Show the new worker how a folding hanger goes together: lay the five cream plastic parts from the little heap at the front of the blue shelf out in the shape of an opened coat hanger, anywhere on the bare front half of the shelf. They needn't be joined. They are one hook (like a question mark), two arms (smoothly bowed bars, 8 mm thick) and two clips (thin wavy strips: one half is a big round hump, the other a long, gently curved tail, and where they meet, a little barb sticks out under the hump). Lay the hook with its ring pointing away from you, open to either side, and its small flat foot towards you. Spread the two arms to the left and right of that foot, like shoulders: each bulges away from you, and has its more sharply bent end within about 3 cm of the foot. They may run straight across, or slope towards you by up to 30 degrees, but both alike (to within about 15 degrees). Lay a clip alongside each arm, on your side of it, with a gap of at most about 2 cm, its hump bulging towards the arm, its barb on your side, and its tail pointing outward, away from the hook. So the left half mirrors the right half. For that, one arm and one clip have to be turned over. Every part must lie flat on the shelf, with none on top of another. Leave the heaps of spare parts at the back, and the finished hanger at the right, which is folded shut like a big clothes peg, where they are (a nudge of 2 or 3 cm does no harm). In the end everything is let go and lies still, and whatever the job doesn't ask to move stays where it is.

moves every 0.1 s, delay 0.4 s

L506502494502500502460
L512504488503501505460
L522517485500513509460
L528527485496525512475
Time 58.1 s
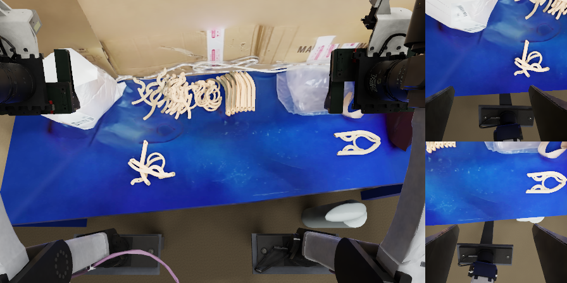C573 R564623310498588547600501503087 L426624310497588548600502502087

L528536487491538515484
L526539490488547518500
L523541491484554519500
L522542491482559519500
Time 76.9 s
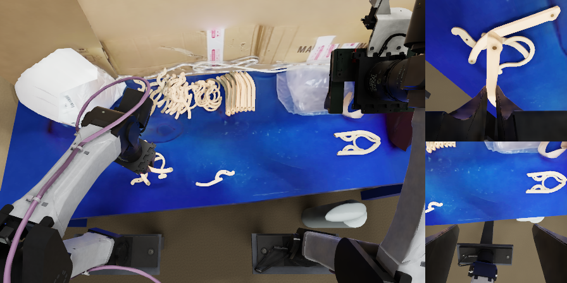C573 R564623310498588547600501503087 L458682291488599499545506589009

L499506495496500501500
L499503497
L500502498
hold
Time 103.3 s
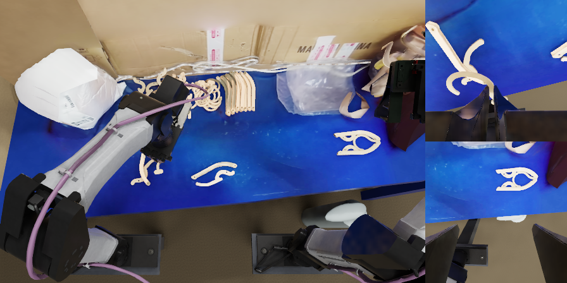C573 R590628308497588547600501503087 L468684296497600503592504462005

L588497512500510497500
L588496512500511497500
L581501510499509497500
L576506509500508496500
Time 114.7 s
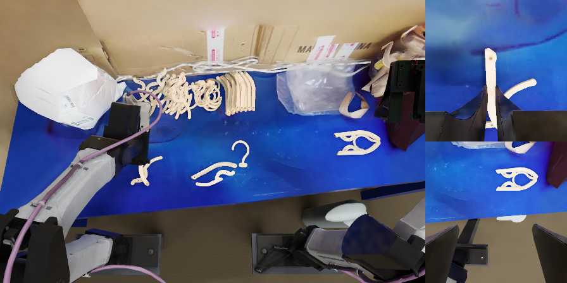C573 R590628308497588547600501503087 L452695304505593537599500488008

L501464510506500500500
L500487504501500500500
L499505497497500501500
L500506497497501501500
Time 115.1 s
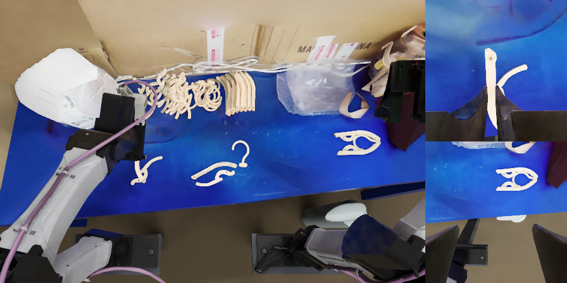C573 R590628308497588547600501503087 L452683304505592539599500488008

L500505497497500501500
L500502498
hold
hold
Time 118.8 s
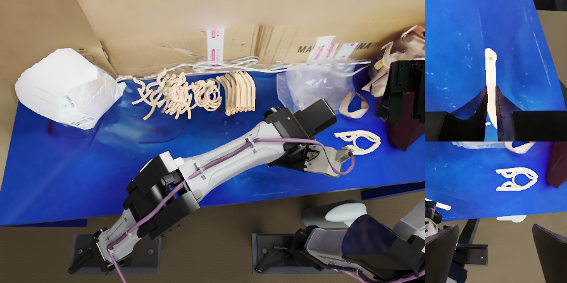C573 R590628308497588547600501503087 L549687294537592489466502406008

L501514497496501498500
L502507498497501498500
L503504498497501497500
L503504498497501497500
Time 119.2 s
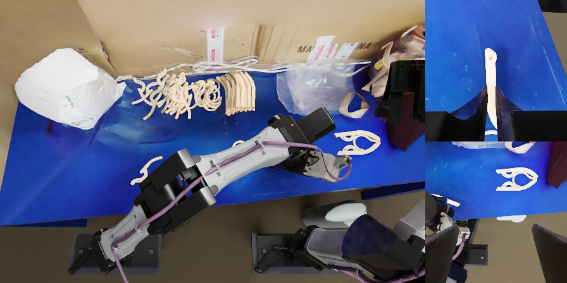C573 R590628308497588547600501503087 L550696294536592488463502407008

L502504498497501498500
L502504498497501498500
L503503498497501498500
L502503498497501498500
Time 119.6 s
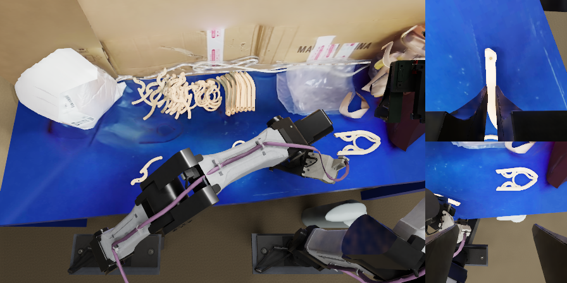C573 R590628308497588547600501503087 L550697294536592488463502407008

L503503498497501498500
L503503498497501498500
L503503498497501498500
L503503498497501498500
L503503498497501498500
L502503499497501498500
L502501500498501498500
L502499502
L501499502
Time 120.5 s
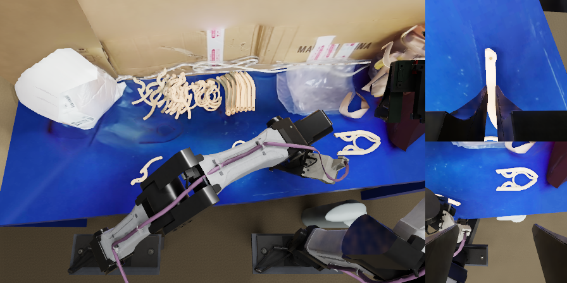C573 R590628308497588547600501503087 L550698294536592486463501407008

L501499503
L501499503
L501499503
L501499503
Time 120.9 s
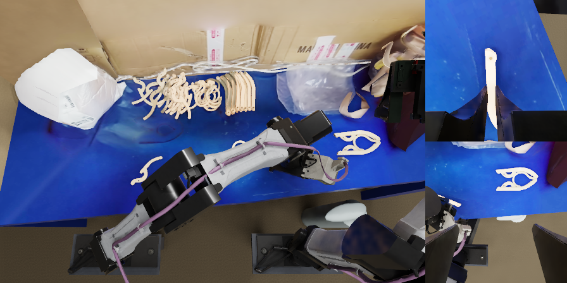C573 R590628308497588547600501503087 L550698293537592484462499408008

L501499503
L501499503
L501499502
L501499501
L502499501
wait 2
L501499501501500499514
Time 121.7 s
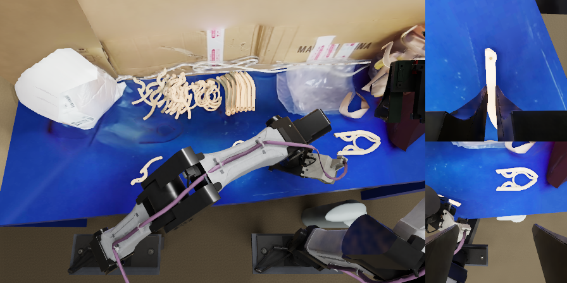C573 R590628308497588547600501503087 L550698294537592484462499408008

L501498501501500499511
L500499500500500500507
hold
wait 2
L504474503502500497500
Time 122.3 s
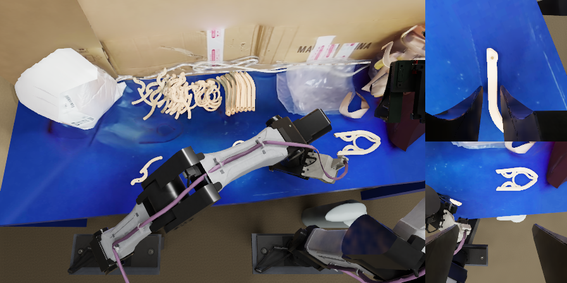C573 R590628308497588547600501503087 L550698294538591485462500408020

L509450506504500493500
L498434509506496495506
L484425511507492497506
L457441509506485500500
L438462509506478503500
L422482505502471508500
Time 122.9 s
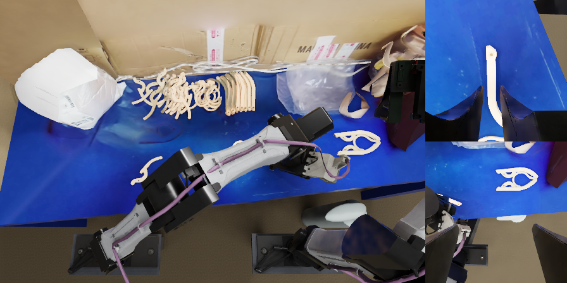C573 R590628308497588547600501503087 L550693294537592484462499407021

L420493503501466511500
L422495502500462513500
L422493500500459514500
L423491500500457514500
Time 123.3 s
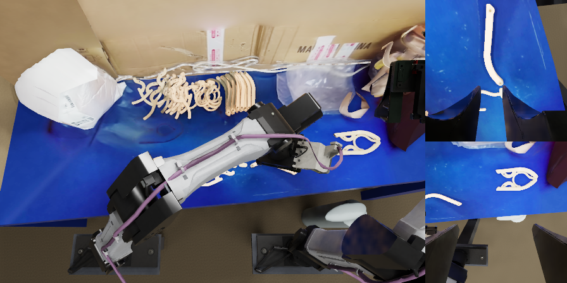C573 R590628308497588547600501503087 L532681296536593492478500403025

L422492500500456514500
L423493500501456514500
L422494500501457514500
L421494499501461514500
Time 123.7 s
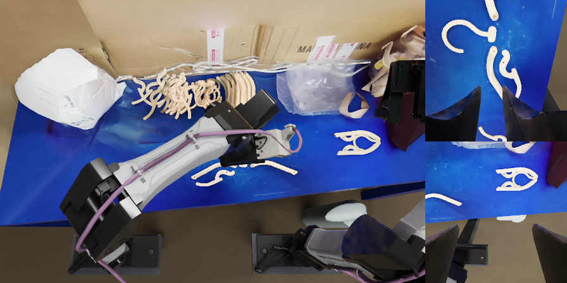C573 R590628308497588547600501503087 L507681296522597499516495401025

L419495498501464513500
L422498500502473511500
L426501502504481509500
L444516499501490508500
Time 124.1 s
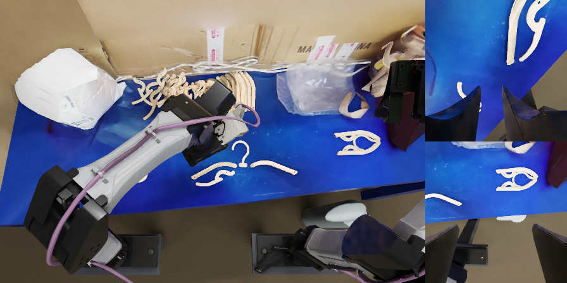C573 R590628308497588547600501503087 L483681298509600502557497418025

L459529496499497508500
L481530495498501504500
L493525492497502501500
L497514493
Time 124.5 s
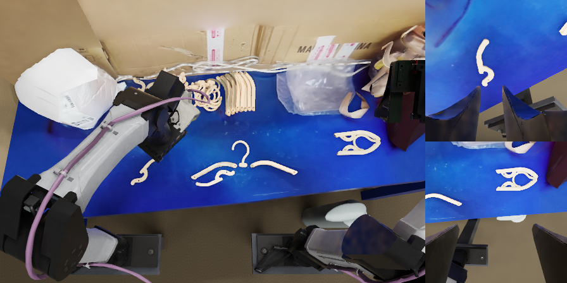C573 R590628308497588547600501503087 L460683299500600502577502437025

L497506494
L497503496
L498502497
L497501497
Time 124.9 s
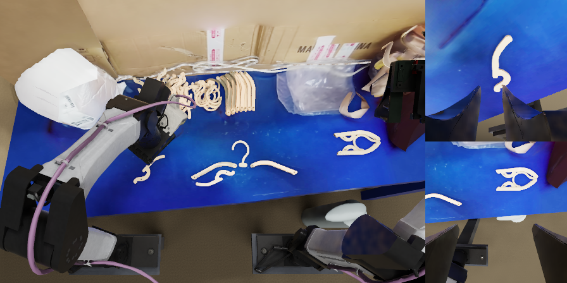C573 R590628308497588547600501503087 L456692298499600500577501436025

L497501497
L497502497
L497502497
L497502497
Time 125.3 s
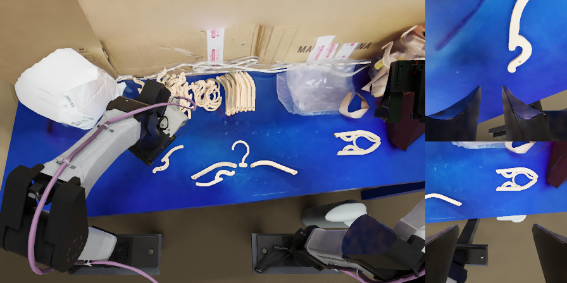C573 R590628308497588547600501503087 L456692298499600500577501436025

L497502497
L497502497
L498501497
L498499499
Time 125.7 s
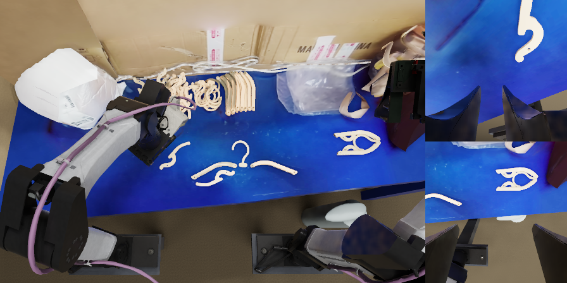C573 R590628308497588547600501503087 L456692298499600500577501436025

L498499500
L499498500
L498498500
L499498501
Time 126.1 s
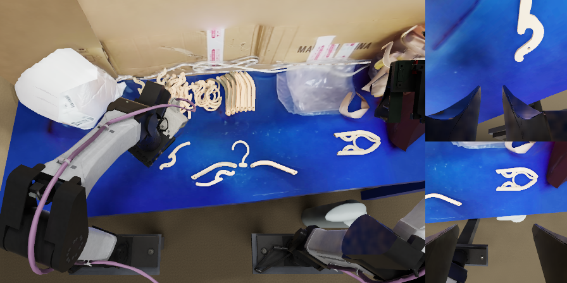C573 R590628308497588547600501503087 L456693297499600499577500436025

L499498501
L499498501
L499498500
L499498500
L498498501
L509491507
L520483514502500500500
L536481525503500499500
L548483530503500499500
L549495528502499499500
L546503526503498498500
L534506518502497499500
L526504513501497499500
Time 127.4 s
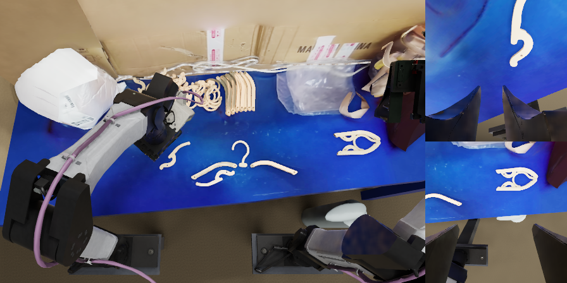C573 R590628308497588547600501503087 L465688303500600501575501434025

L511504505500497500500
L499506498498498501500
L498504497
L500504496
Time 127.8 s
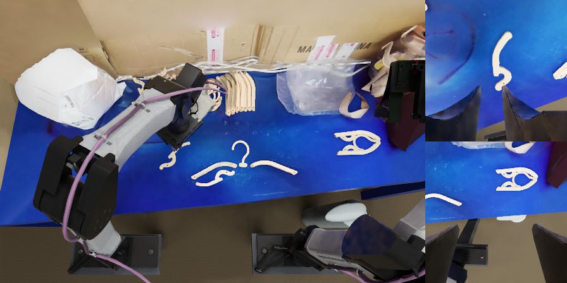C573 R590628308497588547600501503087 L475691309499600501575501434025

L500503497
L500503497
L501503498
L501503498
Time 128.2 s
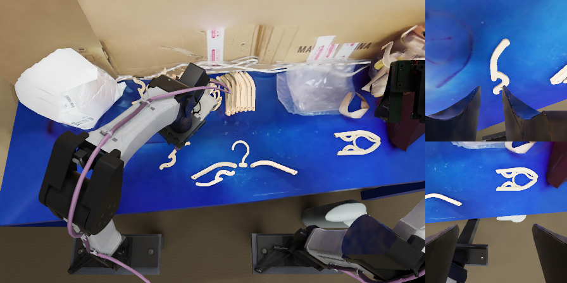C573 R590628308497588547600501503087 L475691309499600500576501435025

L501503498
L501503498
L501503498
L501503498
L501502498
L501501498
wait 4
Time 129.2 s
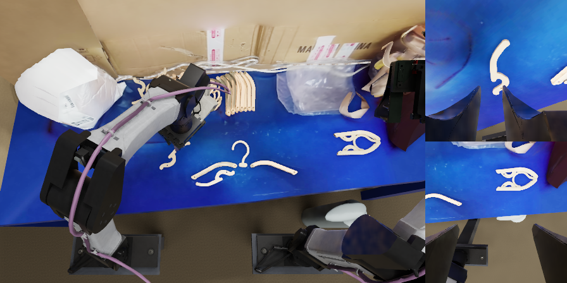C573 R590628308497588547600501503087 L475692308499600500576501435025

hold
L500506499
L500511500
L500515500
L500517499
L500515499
L500512499
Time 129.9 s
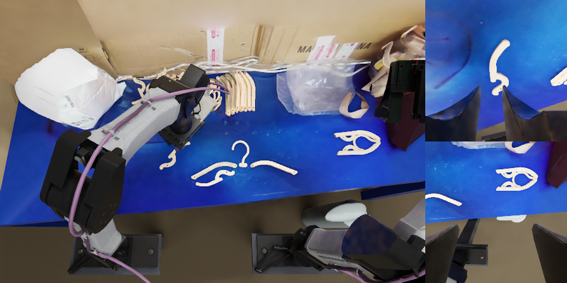C573 R590628308497588547600501503087 L475694308499600500576501435025

L501508500
L501506501
L501503501
hold
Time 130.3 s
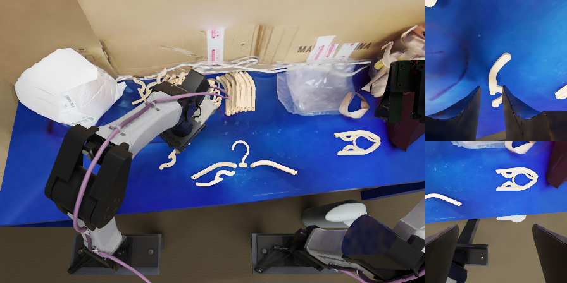C573 R590628308497588547600501503087 L475699308499600499576501435025

hold
hold
L500501501
L500502501
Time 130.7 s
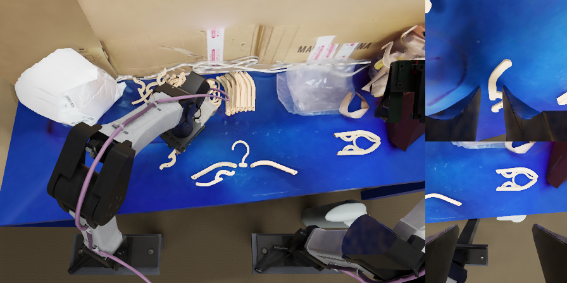C573 R590628308497588547600501503087 L475700308498600499576501436025

L500502500500500500494
L500501500499500500494
L500501500499500500488
L499500501500501501490
L499500501500501501491
L498501501500501501494
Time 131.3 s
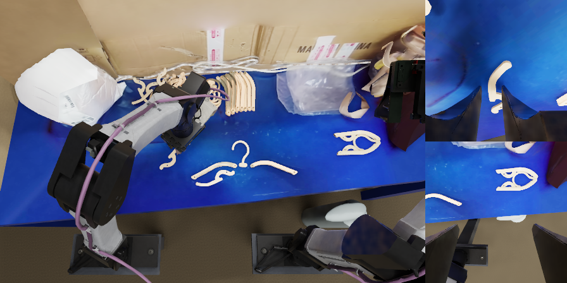C573 R590628308497588547600501503087 L475700308499600499577500436020

L498501501500501501495
L498500501500501501495
L498500501501501501495
L501486508504501500504
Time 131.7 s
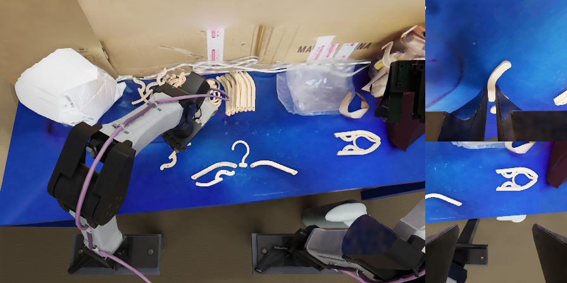C573 R590628308497588547600501503087 L476700308500600498577499436008

L504472514507501498500
L504462514507501498500
L505454514508501498500
L504448512508501498500
L502446510508501498500
L502453510507501498500
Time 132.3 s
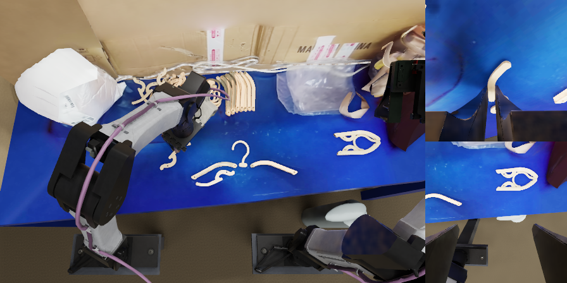C573 R590628308497588547600501503087 L476698308500600498577499436008

L502461511507501498500
L500484505503501500500
L497501499500501502500
L496503499
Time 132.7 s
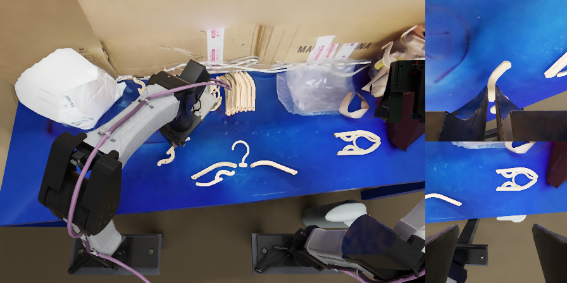C573 R590628308497588547600501503087 L476686308501600499577499436008

L496502498
L497500500
L497499500
L497500500
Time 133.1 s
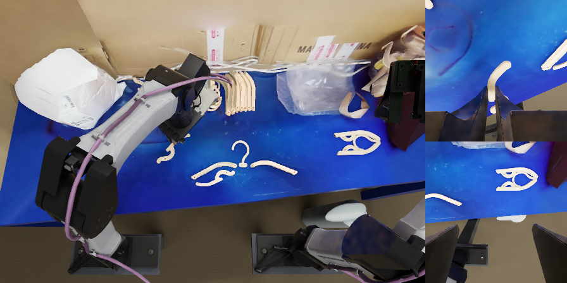C573 R590628308497588547600501503087 L476684308500600499577499436008

L497500501
L497499501
L498499501
L498499501
L497499501
L497499501
L497499501
L498499501
R489496496503500500460 L502477505505499499500
R478493491505500499460 L505454510509498497500
R454501490505500511460 L507443508515496488500
R436510492503501522481 L509438505521494478500
R429527497492505539489 L509438499527496466500
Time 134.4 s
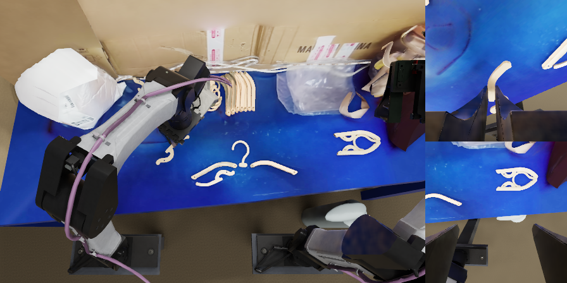C573 R590628307498588547600501503070 L476684308500600498577499436008

R427537500482508550500 L508444496530497458500
R429534499475511555500 L511449493530501453500
R428527497471512556500 L516451489529506451500
R430518497467513553500 L524455485529514452500
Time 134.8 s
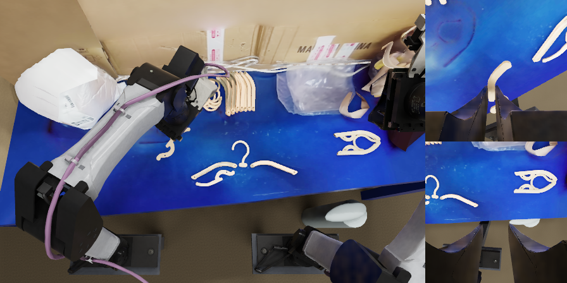C573 R574630305485585550599516504030 L478669310518597518579497438008

R431512497464512551500 L531458481530520454500
R432513499460511546500 L544473476526526460500
R434514500458510542500 L551489471520530466500
R433514499458509536500 L548501473512524476500
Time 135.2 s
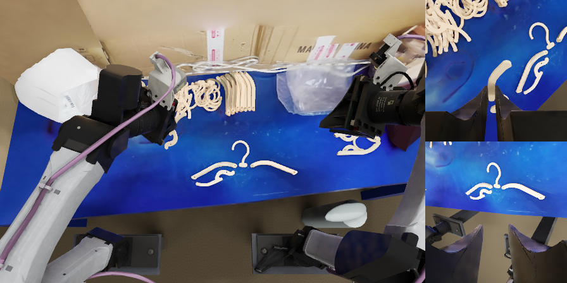C573 R555642305445577532577562483029 L480653312560560552574483435008

R433515498460508530500 L543506477506518484500
R439506495471505522500 L533504484501510491500
R446497492479504516500 L523502490498505495500
R461493493486504511500 L510499495500502498500
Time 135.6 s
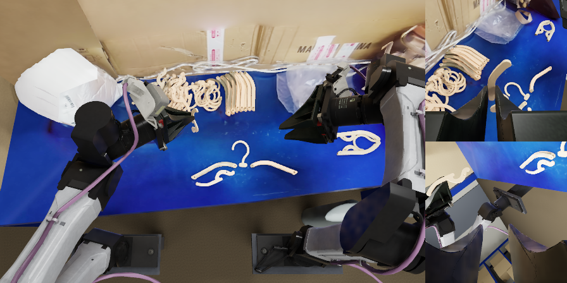C573 R534650305418556510544575450029 L494645310588509547548488413008

R471492492488504508500 L501496500502501499500
R485501495488504503500 L498497501
R493513497485502499500 L499497500
R497512497488501498500 L499496499
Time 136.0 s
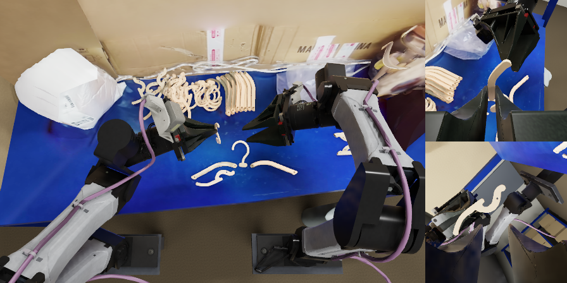C573 R516655305410543502532571437029 L503647305593502538537486408008

R498511498492500499500 L499496499
R498507497495500499500 L499496499
R498505497496500500500 L499496499
R498505496496500500500 L499496499
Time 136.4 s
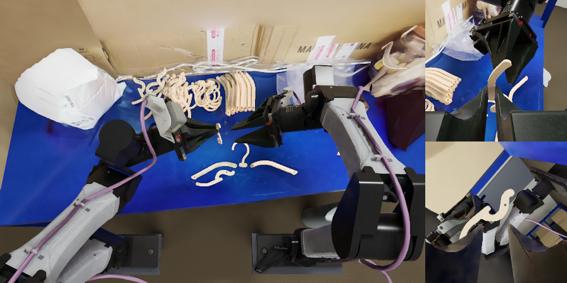C573 R513656305409542502529566431029 L503647306593502538537486408008

R498505496496500500500 L499496499
R498505496496499500500 L499496500
R498505496496499500500 L499496500
R498505496497499500500 L499497500
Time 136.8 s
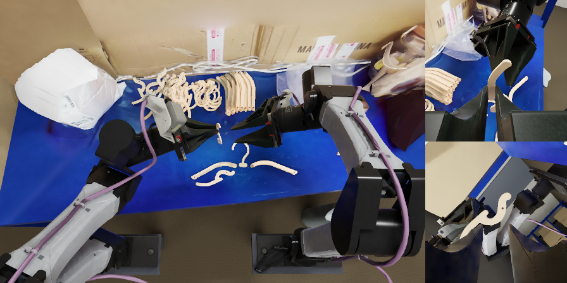C573 R513657305410543502529565430029 L503647305593502537537486408008

R498505497 L499497501
R498505496497499500500 L499497501
R498505496496499500500 L499497500
R498505496496499500500 L499498500
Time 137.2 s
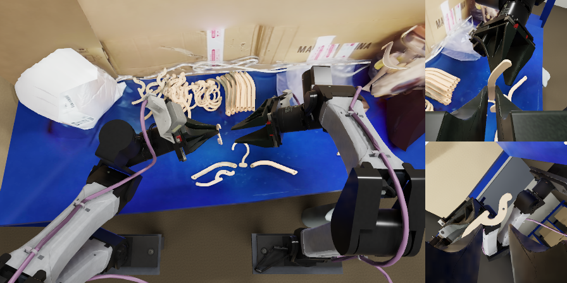C573 R513657305410543502529565429029 L503647305593501537537486408008

R493504493498500500500 L499497500
R488504489499500500500 L499498500
R484505487 L499498500
R482503489496500501500 L499498501
R484504492495501501500 L499497501
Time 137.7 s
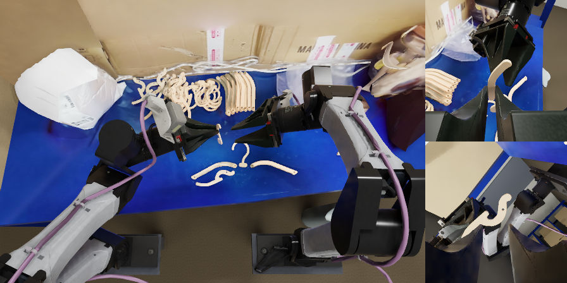C573 R513657305410543502529565430029 L503647305593501537537486408008

R486505492493501500500 L499497501
R490503493494501500500 L499497501
R492501494496501500500 L499497501
R495504496495500500500 L499497500
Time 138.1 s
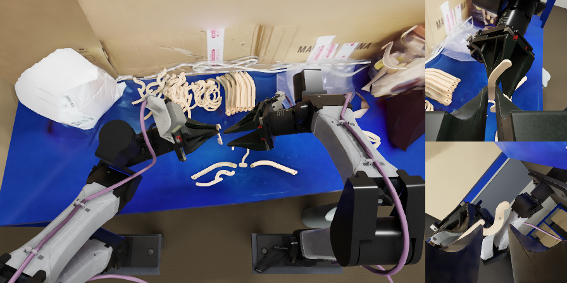C573 R508659303409542502529567431029 L503647305593501537537486408008

R495508497494499499500 L500497500
R496508497495499500500 L500498500
R496507497496499500500
R496505496497499500500
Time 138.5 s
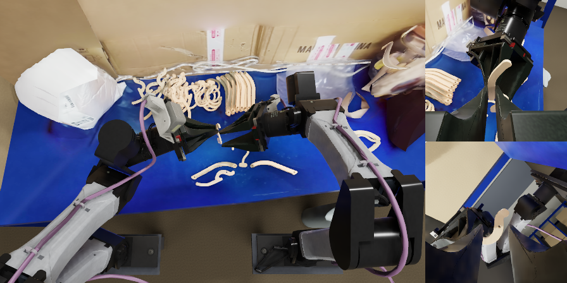C573 R506660304409542502528564428029 L503647305593501537537487408008

R496505496497499500500
R496505496497499500500
R497505496497499500500
R497504496497499500500
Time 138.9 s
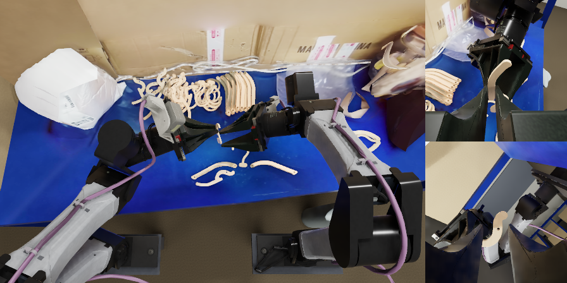C573 R506661304409542502528563427029 L503647305593501537537487408008

R497504496497499500500
R497504496
R497504496
R498504496
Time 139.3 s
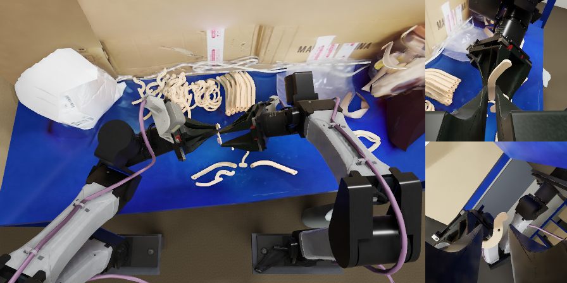C573 R506661304409542501528562427029 L503647305593501537537487408008

R498504497
R498504497
R498504497
R499504497
R499504497
R499504497
R499504497
R499504497
R499504497
R499503497
R499501498
hold
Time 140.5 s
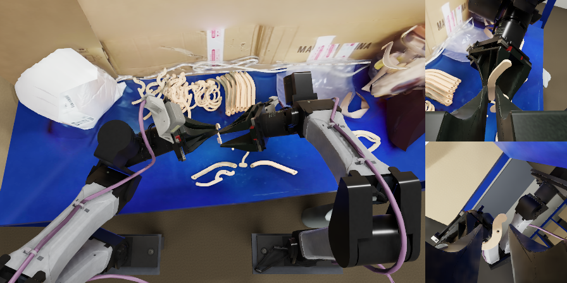C573 R505661304410543501528562427029 L503646305593501537537487408008

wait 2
R500501499500500500471
R500501499500500500471
R500500499500500500489
R500501499500500500491
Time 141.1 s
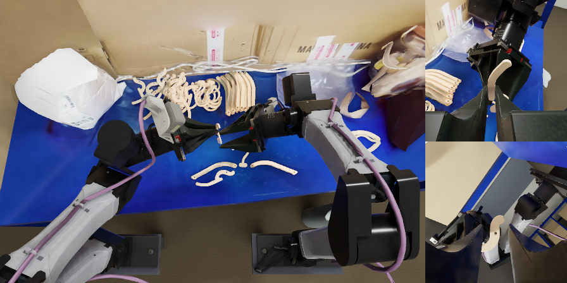C573 R505662303410543500529561426029 L503646305593501537537487408008

R500501499500500500491
R500501499500500500491
hold
hold
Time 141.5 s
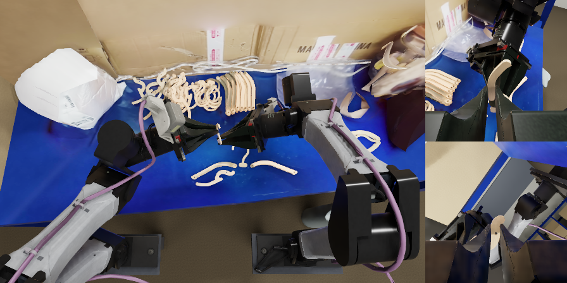C573 R505662303409542500529561426010 L503646305593501537536487408008

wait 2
L500499500500500500525
L500499500500500500525
L500499500500500500516
R500498502
R500498502
R500498502
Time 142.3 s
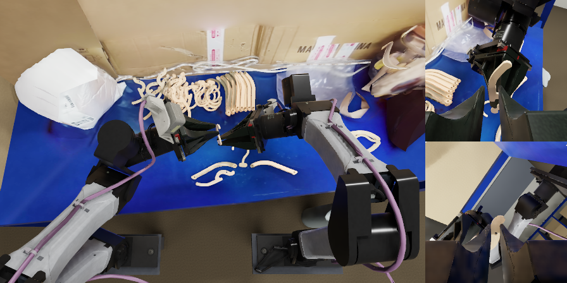C573 R505663302409542499529560425010 L503646305593501537536487408032

R500498502 L491493494502500500500
R500498502 L483488487504500499500
R511492507504500500491 L464490481502498501540
R522485511506500500491 L452503475497497503540
R532490510522492497491 L440495482495486507537
R538501506539484495491 L435478490496478511516
